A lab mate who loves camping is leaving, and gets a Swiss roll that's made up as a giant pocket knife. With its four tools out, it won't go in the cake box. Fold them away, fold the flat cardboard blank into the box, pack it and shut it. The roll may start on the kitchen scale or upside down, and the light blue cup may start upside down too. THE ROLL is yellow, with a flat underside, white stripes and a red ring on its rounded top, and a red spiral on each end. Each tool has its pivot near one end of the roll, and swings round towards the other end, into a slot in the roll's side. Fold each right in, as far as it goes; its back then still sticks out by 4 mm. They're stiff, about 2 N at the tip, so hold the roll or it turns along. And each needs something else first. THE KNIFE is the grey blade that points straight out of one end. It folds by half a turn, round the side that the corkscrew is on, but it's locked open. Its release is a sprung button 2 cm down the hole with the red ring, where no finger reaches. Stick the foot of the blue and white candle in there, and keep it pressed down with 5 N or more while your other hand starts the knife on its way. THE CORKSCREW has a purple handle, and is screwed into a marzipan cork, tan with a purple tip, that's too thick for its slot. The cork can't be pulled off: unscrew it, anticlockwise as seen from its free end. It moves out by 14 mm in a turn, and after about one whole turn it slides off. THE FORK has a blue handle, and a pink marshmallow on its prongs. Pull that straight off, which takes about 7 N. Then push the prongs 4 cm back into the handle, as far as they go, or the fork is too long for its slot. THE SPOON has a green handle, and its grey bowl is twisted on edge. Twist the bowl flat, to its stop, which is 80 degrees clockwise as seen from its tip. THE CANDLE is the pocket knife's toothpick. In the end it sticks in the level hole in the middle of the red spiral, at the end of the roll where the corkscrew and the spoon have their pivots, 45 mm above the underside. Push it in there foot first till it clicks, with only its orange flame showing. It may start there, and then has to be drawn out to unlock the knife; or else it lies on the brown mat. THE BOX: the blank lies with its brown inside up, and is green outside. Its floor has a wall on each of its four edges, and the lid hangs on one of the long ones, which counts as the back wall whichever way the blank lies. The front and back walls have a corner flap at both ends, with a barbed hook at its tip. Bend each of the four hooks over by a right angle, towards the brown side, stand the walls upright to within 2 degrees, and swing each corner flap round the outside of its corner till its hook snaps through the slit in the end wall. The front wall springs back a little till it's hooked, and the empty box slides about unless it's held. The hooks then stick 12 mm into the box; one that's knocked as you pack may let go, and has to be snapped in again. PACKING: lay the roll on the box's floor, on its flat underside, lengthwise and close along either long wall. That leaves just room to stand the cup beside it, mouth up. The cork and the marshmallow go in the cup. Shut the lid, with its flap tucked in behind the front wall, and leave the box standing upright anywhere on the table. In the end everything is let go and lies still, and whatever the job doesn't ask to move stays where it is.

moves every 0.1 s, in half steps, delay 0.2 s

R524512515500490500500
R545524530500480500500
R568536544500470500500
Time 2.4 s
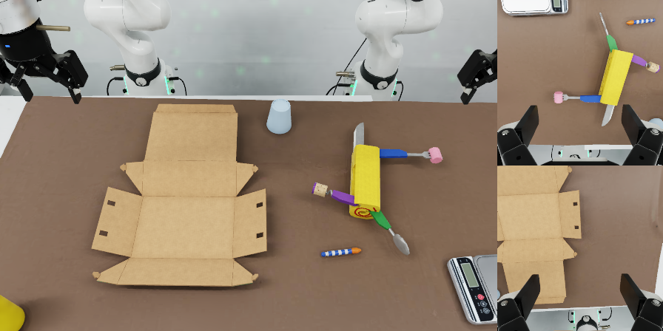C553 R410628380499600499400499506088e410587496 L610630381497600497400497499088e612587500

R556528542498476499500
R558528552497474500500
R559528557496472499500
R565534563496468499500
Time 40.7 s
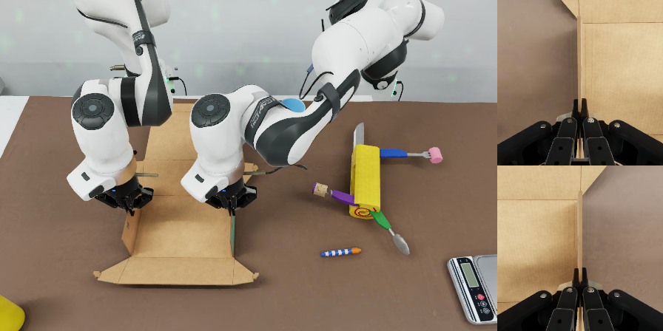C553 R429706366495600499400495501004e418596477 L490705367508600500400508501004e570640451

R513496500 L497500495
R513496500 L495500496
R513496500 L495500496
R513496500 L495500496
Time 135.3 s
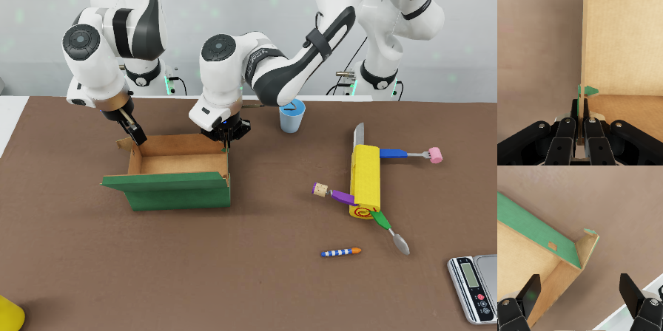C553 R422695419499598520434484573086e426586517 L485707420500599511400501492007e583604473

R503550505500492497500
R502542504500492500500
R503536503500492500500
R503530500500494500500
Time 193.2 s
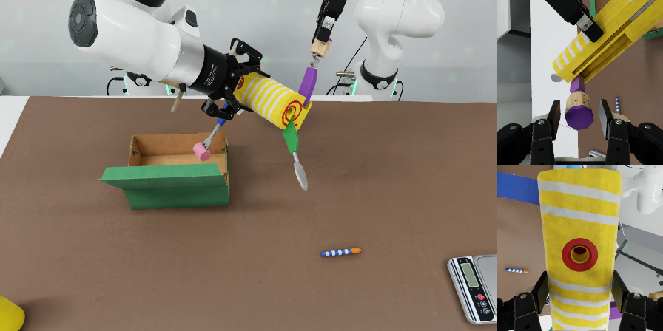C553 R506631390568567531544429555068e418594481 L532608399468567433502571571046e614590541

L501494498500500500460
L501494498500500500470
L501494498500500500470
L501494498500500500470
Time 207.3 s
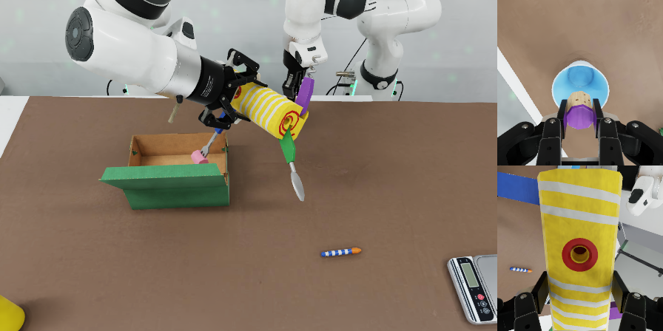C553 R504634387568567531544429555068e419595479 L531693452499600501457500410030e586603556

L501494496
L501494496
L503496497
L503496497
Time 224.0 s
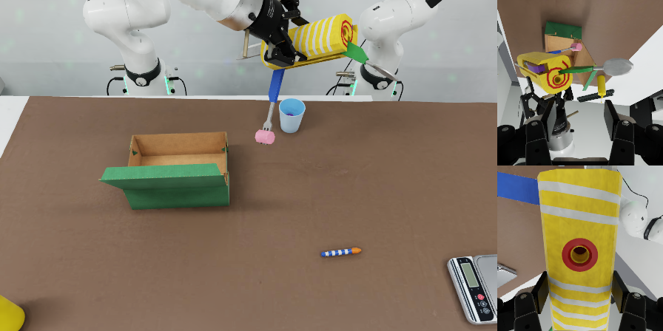C553 R529623417569565531508450586068e421588498 L570588403433573484524501403055e602587521

R508542394475476489490 L474542512493502496500
R506536406477480493490 L475538511493502496500
R504536412478482495490e527538424 L481530513493502496500
R502532423480482496490e527536434 L488522514493502496500
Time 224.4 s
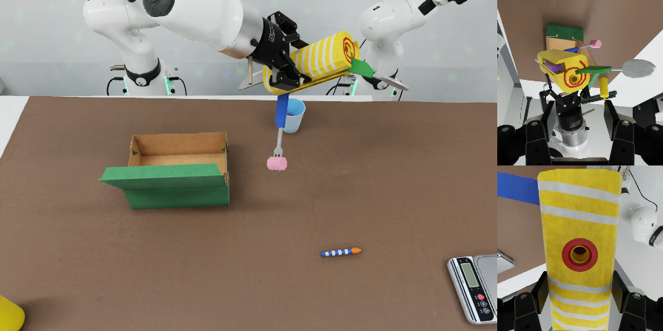C553 R530628407571563532497457590068e423591489 L568591403434573485523501403055e601587522

R502528436480484499490 L494516513493502496500
R504524449483484499490 L496514515491502498500
R505522457486486498490 L497514513491502498500
R502520463487486500490 L497514513494502498500
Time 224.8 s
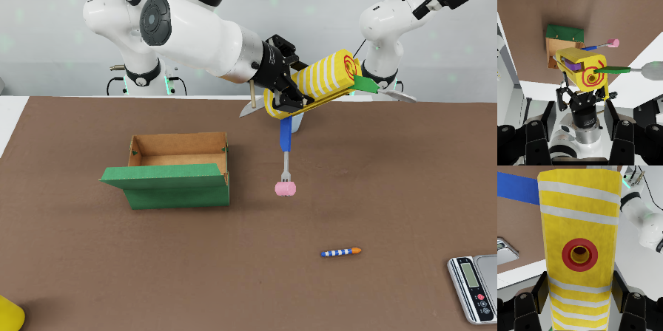C553 R531632396571563531491465593068e425595481 L567593403434574485522501403055e601587523

R500520466489488501490 L496512515494502498500
R497520469487488503490 L496512515494502498500
R497522469489488504490 L496512515494502498500
R496522471489488504490 L496512515494502498500
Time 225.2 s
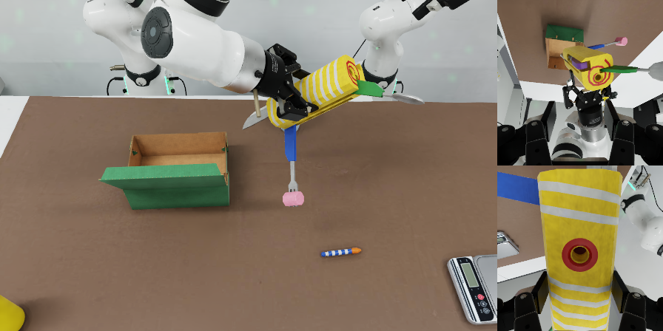C553 R532633392572562531487468594068e427597477 L567593403434574485522501403055e600587523

R496522473489490504490 L496512515494502498500
R495522478467470493490 L495510512494500498500
R493520484445450485490 L498508509
R493518486428436476490 L499504504
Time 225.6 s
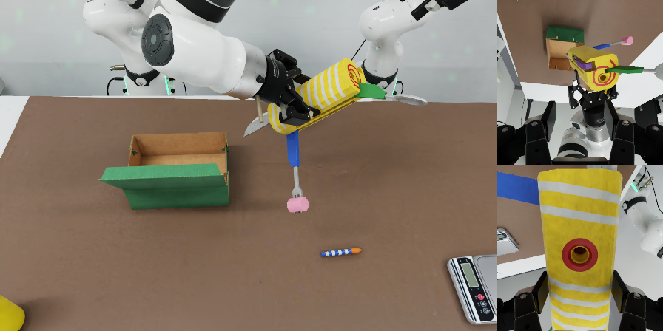C553 R532634390572562531483472594068e427599474 L567594404434574485521500402055e600588524

R492516488421428473490
R493514489417426472490
R493514489415424470490 L500500494
R492512488440446481490 L498498496
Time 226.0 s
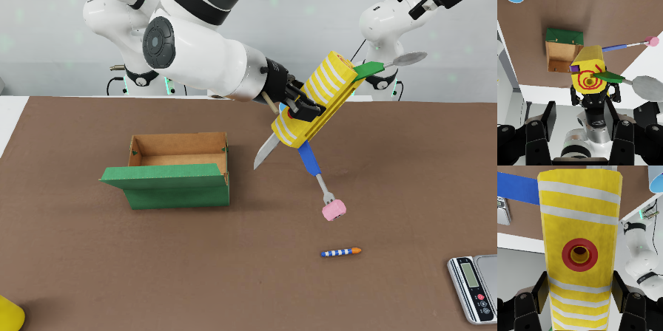C553 R532634390572562531455507589068e428600474 L567595405435575484522498402055e598588526

R490512487464468490490 L497496497
R492514485481484497490 L496496499
R492514485489490501490 L496494499
R492514485492492504490 L496494499
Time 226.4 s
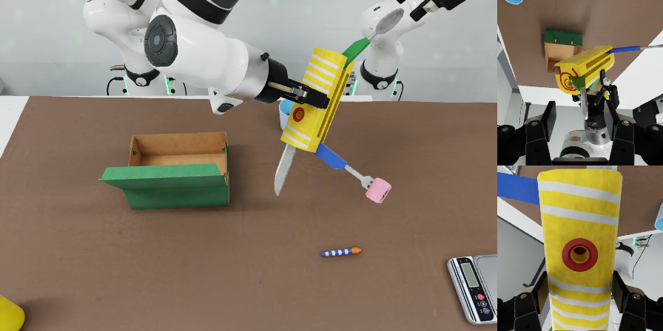C553 R532634390572562532438536570068e427600474 L567595405436575483522498403055e598588526

R492514485492494504490 L496494499
R492514485492494504490 L496494499
R492514488493494505490 L496494499
R492514488493494505490 L496494499
R492514488495494503490 L496496499
R492514485495494503490 L497496500
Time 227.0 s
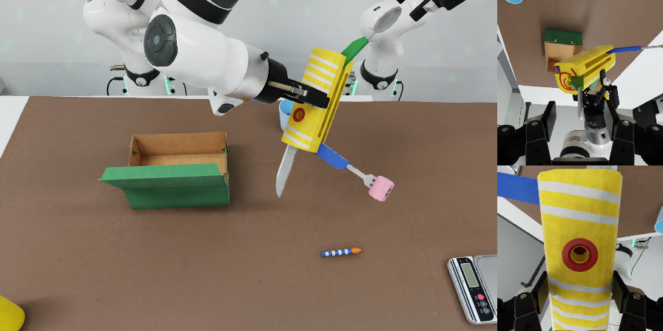C553 R532634390571562531437537568068e427600473 L567595405435574483522498403055e598588526

R492514485495494503490
R490514487495494503490
R492514488495494503490
R492514488495494503490
R492514488495494503490
R492514488495494503490
R492514488495494503490
R492514488495494503490
R492512488495496503490
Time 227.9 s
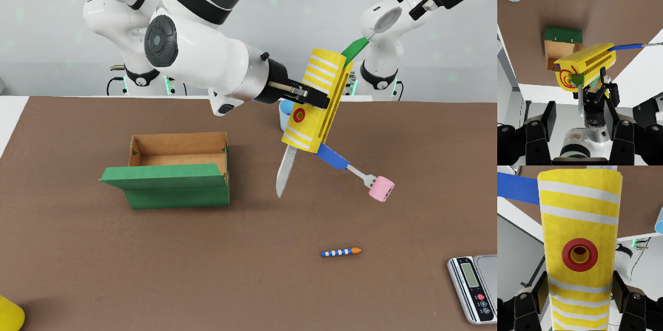C553 R532635390571563531437537568068e427600473 L566594405435574483522497403055e598588526

R495508491
R497504495
hold
hold
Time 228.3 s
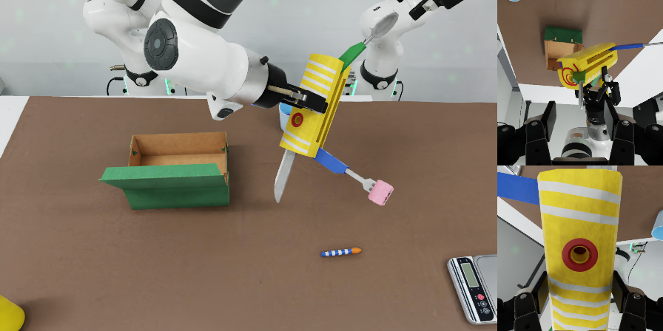C553 R531636388570564531436538567068e427601472 L566594405435574483522497403055e598588526

hold
hold
hold
hold
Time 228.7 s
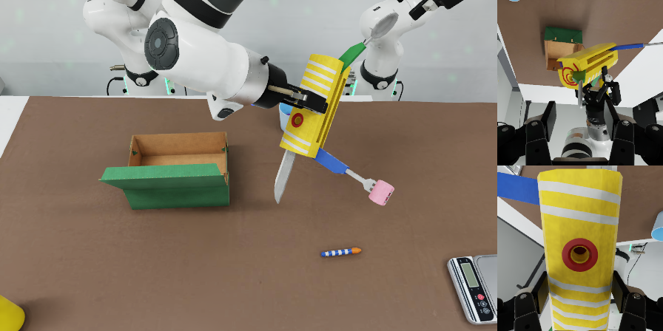C553 R531636388570565531435538566068e427601472 L566594405435574483522497403055e598588526

hold
L488512495
L476524491
L465536486503500500500
L459544484
L458546485504498498500
L458546485
L469532490
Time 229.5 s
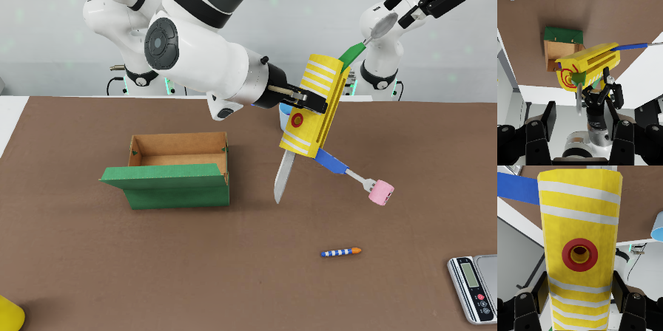C553 R531636388570565531435538566068e427601472 L562599403435574484521498402055e597588526

L482520493
L493508499503496500460
L497502500502496501460
L497502500502496501460
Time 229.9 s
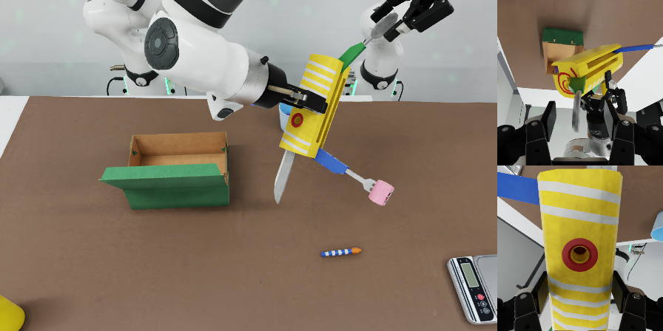C553 R531636388570565531435538566068e427601472 L558603402436575485521498402055e596588526

L497502500502496501461
L497502500502496501476
L497502500502496501486
L497500500502496501494
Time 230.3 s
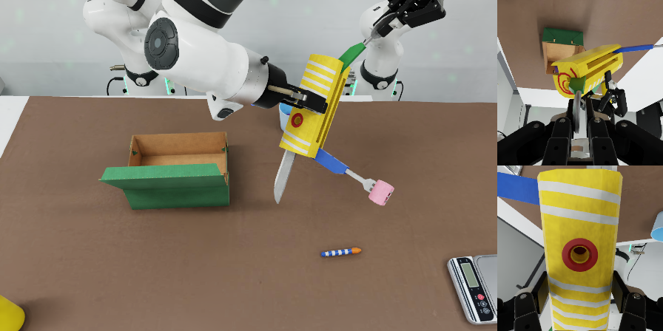C553 R531636388570565531435538566068e427601472 L558603402436575485521498402010e596588526

L497500500502498501494
L497500500502498501494
hold
hold
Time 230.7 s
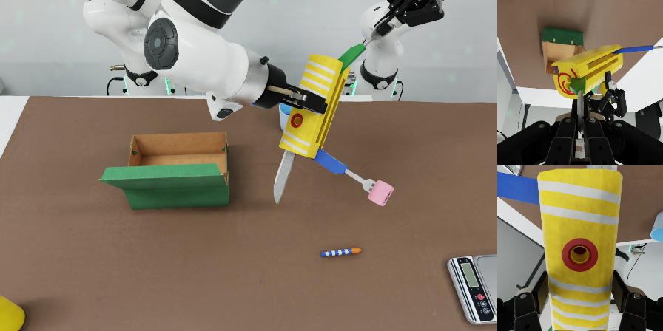C553 R531636388570565531435538566068e427601472 L558603402436575485522499402006e596588526

hold
hold
hold
hold
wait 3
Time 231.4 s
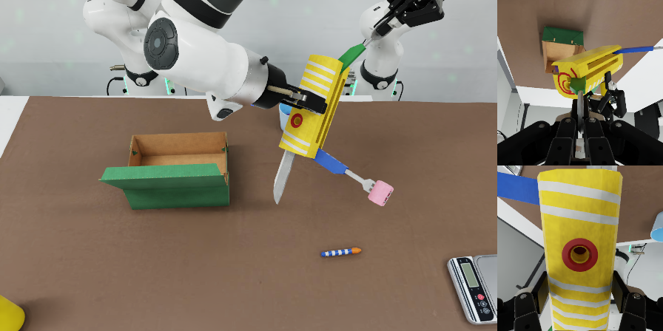C553 R531636388570565531435538566068e427601472 L558603402436575485523500403006e596588526

hold
L498500499481522495494
L498500499462544489494
L498500499445564485494
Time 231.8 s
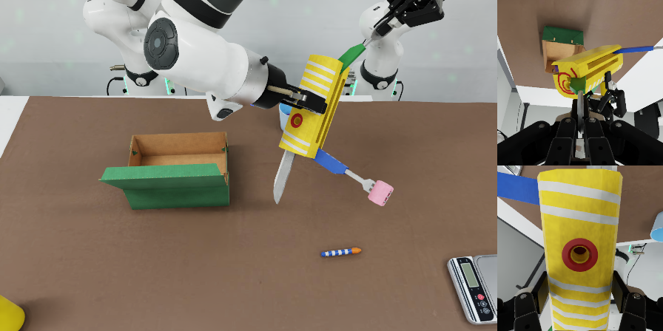C553 R531636388570565531435538566068e427601472 L558603402435575485522499402006e597588526

R503498503 L500500500438574484494
R503500503 L500500500435576482494
R503500503 L500500497435578482494
R503500503 L501500496433578480494
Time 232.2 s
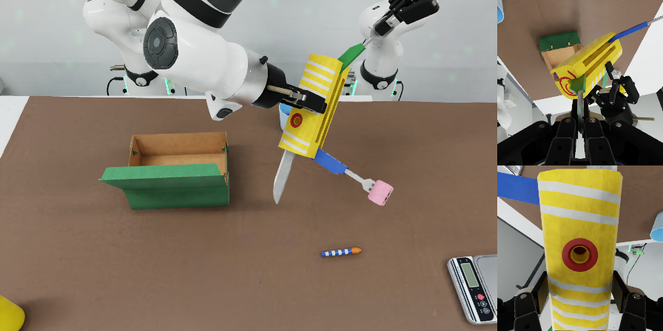C553 R531636388570565531435538566068e427601472 L557603402435574484494475403006e598588527

R503500503 L500500494433578480494
R503500503 L501500493433578480494
R503502503 L499500492435578482494
R503502503 L501500490435580482494
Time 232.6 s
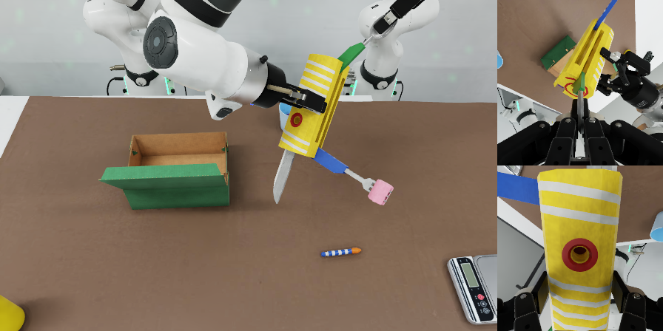C553 R531636388570565531435538566068e427601472 L557603403435574484458448426006e599588528

R503502503 L501500490435580482494
R504502501 L499500489452558486494
L499500486471536491494
L499500486485520496493
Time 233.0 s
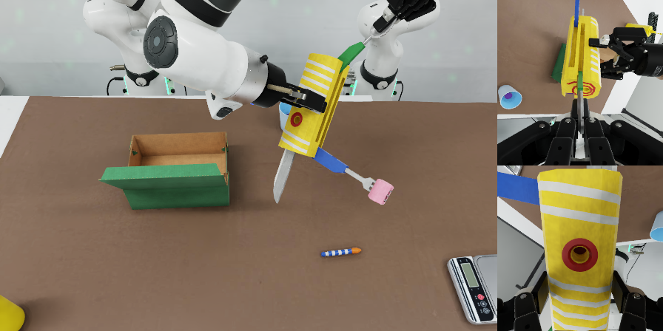C553 R531636388569565531435538566068e427601472 L558603403435575484433434465006e601588529

L499500486490514494493
L499500486491514495540
L499500486491514495540
L497500487491514495540
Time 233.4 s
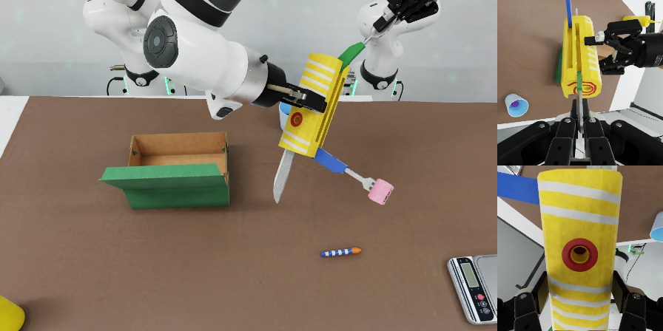C553 R531636388570565531435538566068e427601472 L558603403435574484430433474007e602588529

L502502488495510496538
R496498492 L506502490497508495525
R495496491 L509504489498508496513
R495496491 L509504489498508496500
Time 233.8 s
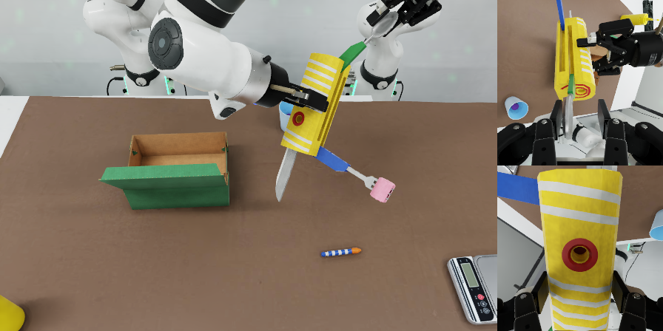C553 R532637389569565532434538565068e428601472 L556603403435574483430433477048e602588529

R494496492 L509504489498508496500
R494496492 L509504489498508496500
R494496492 L509504489498508496500
R494496492 L509502489498508496500
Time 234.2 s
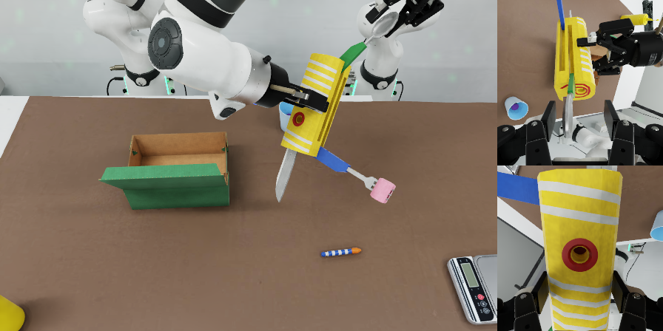C553 R532637389569565532435538565068e428601472 L556603403435574483430433477055e602588529

R494496492 L509500492498506496500
R495496493 L508500496
R495496496 L507500501
R497494497 L507498504
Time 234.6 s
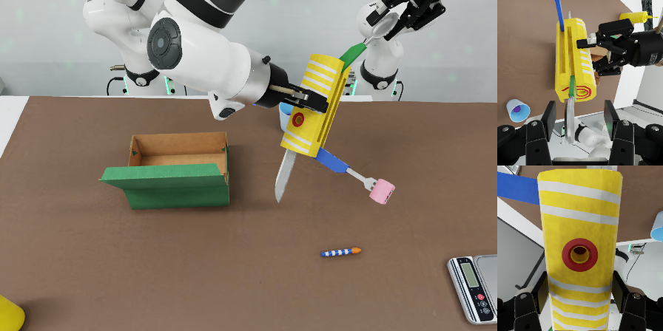C553 R532637389569565531435538566068e428601472 L556603402434574484429432480055e603588527

R498494499 L507498504
R500494500 L507498504
R500494500 L507500504
R500496500 L528478508
R500496500 L545456512
L561436517
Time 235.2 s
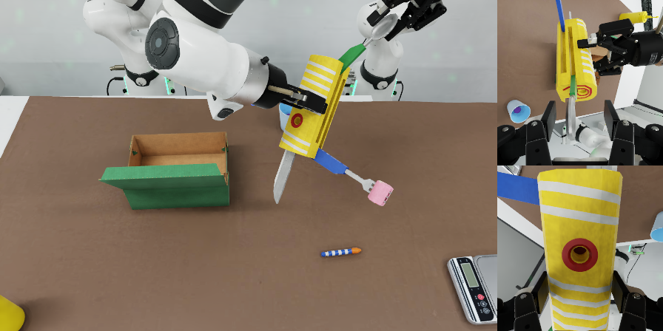C553 R531637388569565531435538566068e427601472 L557603401434574484429433481055e603588527

L570426520
L550420516489506491494
L525418511476512485494
L501418511464518478487
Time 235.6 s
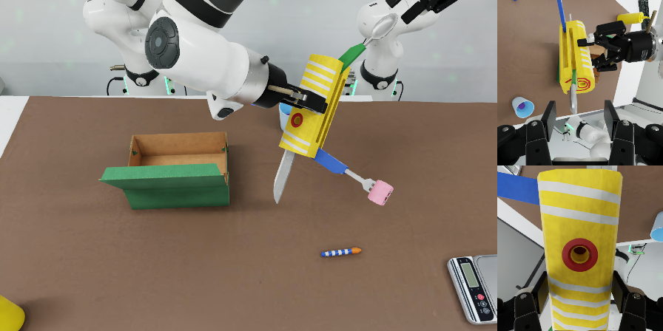C553 R531637388569565531435538566068e427601472 L564594403434574483429432482055e604587526

L489420517458520475492
L477430525455522473487
L469440531454522471493
L457458542454520471487
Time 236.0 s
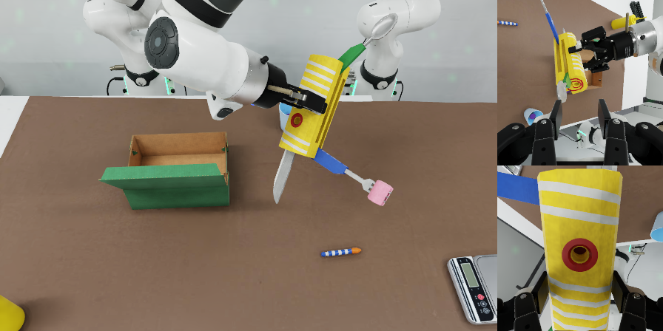C553 R531636388569565531435538566068e427601472 L566582404439575475423437500042e604587526

L449474551452518470493
L441490560453518469487
L437504565452518467493
L439520566453516466487
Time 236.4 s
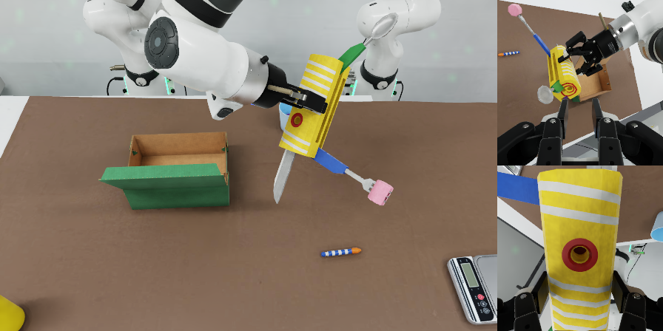C553 R531636388570565531435538566068e427601472 L559573408444575465417449523029e603589532

L443530565454516464493
L462556552457514461490
L478576539458514460500
L494596526459514458494
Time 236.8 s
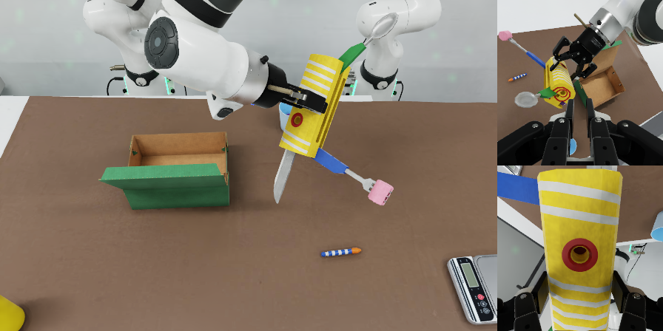C553 R531636388570565531435538566068e427601472 L548572416451574454415470542016e599592543

L503608518461514457500
L507616516461514457494
L509616518462512455500
L510616519461512454493
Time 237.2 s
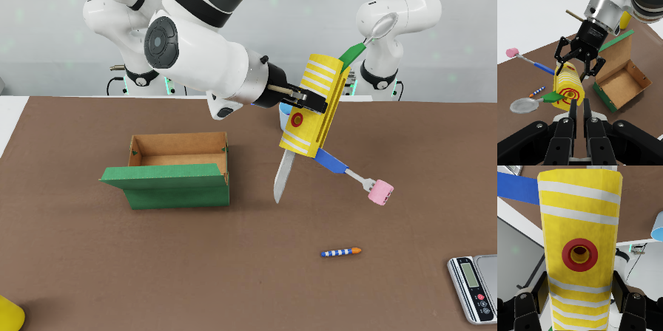C553 R531636388570565531435538566068e427601472 L545582419459572444416495554010e597598555

L513614519461512454500
L514614509461512457494
L517610499465510460500
L521586497473504470500
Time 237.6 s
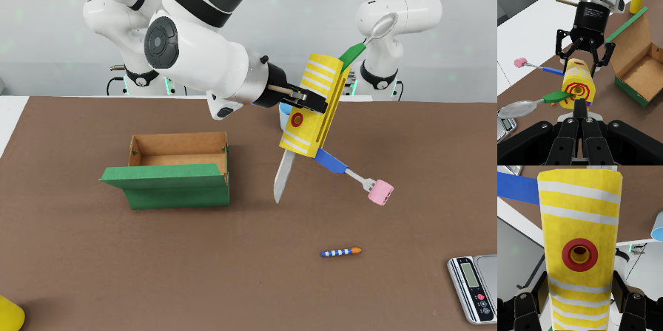C553 R531636388570565531435538566068e427601472 L543596419468568434424522561002e596605564

L521568484483500480500
L519550477490498487500e498508509
L518540473492496491500
L514530478495496493500
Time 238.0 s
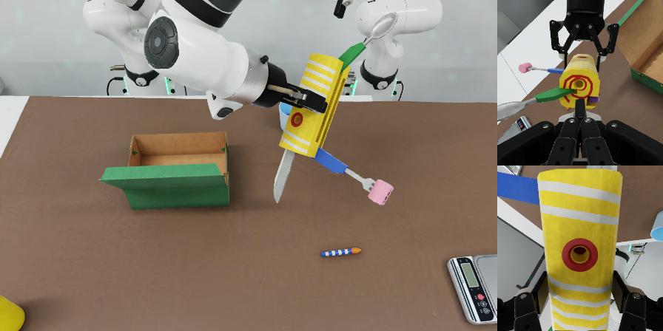C553 R531636388570565531435538566068e427601472 L543607417472564428430538561000e596609569

L508528475497498495500
L505528475
L505528475
L505528475
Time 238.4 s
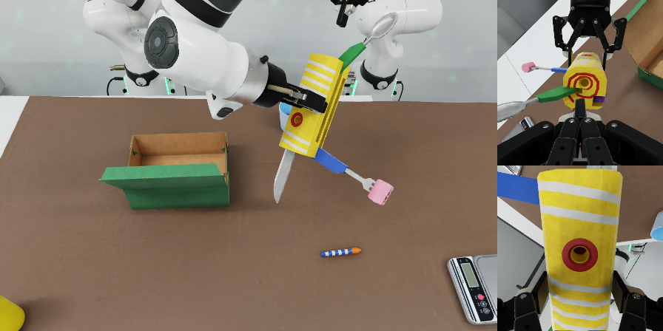C553 R531636388570565531435538566068e427601472 L544610415474562426430540559000e596609569

L505526475
L505524475
L507524477
L507520482
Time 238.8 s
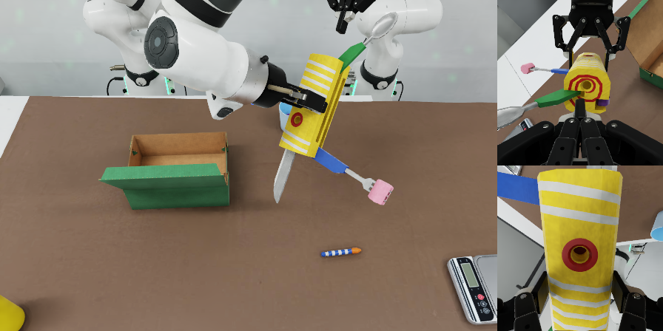C553 R531636388570565531435538566068e427601472 L544611412473563427431541560000e596607567

L509518486
L508516491500496494500
L508514494498496496500
L508512494498496496500
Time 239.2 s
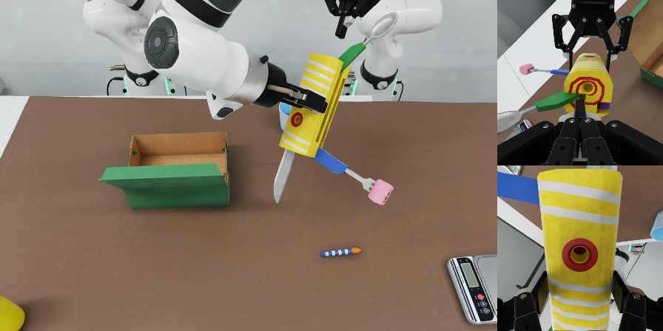C553 R531636388570565531435538566068e427601472 L543612410473563427431540560000e596606566

L511512493498496496500
L511512493498496496500
L511512493498496496500
L511512493498496496500
L511512493498496496500
L511512493498496496500
L509508495
L508504496
L506500500
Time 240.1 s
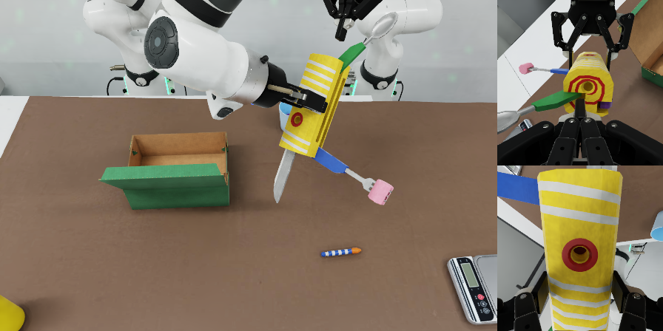C553 R531636388570565531435538566068e427601472 L544614410474563427431541560000e596606566

L504498501
L503498503
L503498503
L503498503
L503498503
L503498503
L503498503
L502498504
L502498504
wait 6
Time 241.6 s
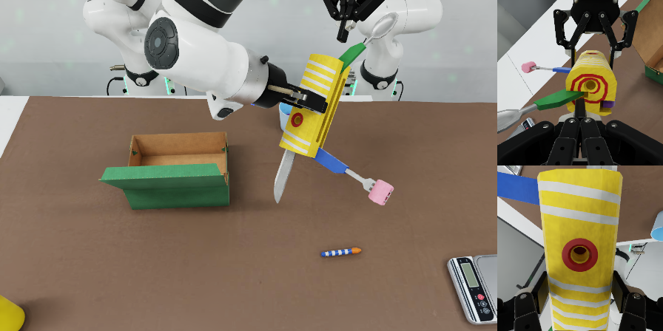C553 R531636388570565531435538566068e427601472 L544614409475563426431542559000e595606566

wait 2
L506502484
L513502469498502499500
L517502454500506500500
L518502445502510501500
L514504436510520506500
L510506430518526513500
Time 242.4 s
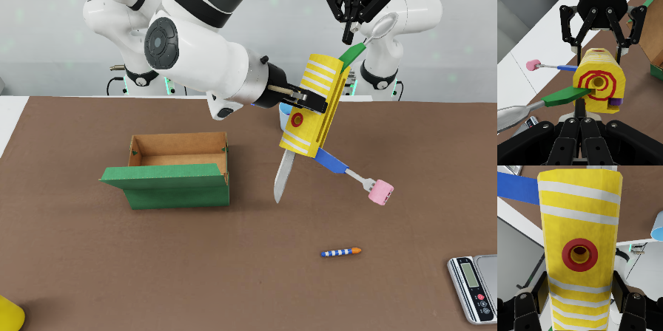C553 R531636388570565531435538566068e427601472 L547614407477562425431544557000e595606565

L497508429529534519500
R502498504 L485516427536540522500
R504498508 L472522427541544526500
R503498505 L461524428544546529500
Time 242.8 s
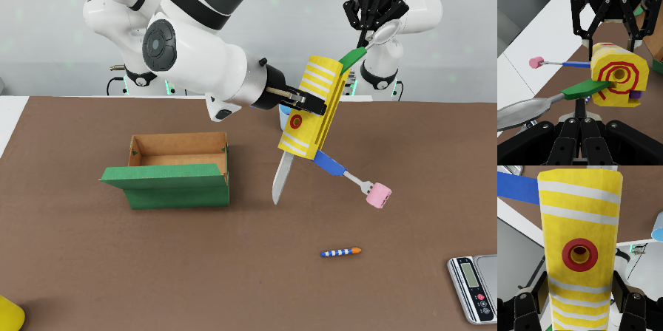C553 R531636387570564531436538567068e427601471 L553615401471566431434539565000e599600558

L452528433545546530500
L446528437544546529500
L441530443544546529500
L437532447544546529500
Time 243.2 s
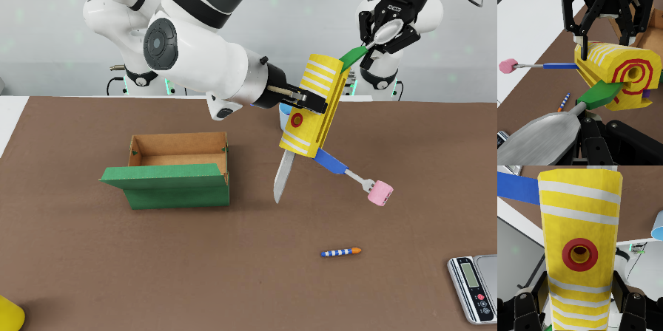C553 R531636388570564531436538567068e427601471 L554620395454574452445518581000e606591542

L435530456544544529500
L434530460542544528500
R503498505 L429532469542544528500
R506496508 L426536477544544529500
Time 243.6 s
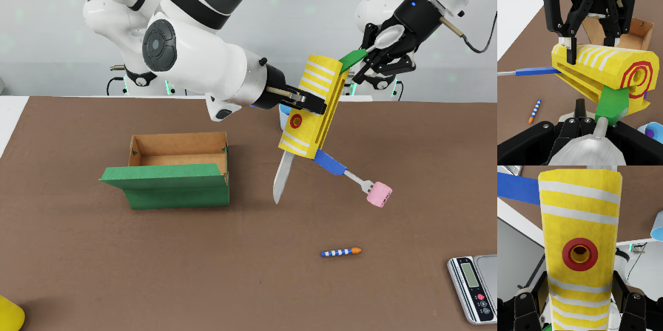C553 R531636387570564531436537567068e427601471 L550624391439576478460495592000e609587524

R508496506 L419538484544544529500
R510494506 L416540492544544529500
R513492503 L415538499536538525500
R516492503 L415536505529530522500
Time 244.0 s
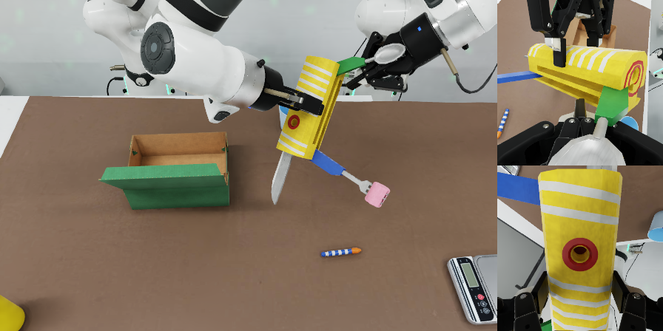C553 R530637388569565533434537566068e427601471 L547627391430571504477473594000e610586507

R518490500 L414534512520522517500
R521490497498506499490 L414528524516516516500
R524488494498508499490 L419522528511514512500
R525488492498508499490 L424518528509514511500
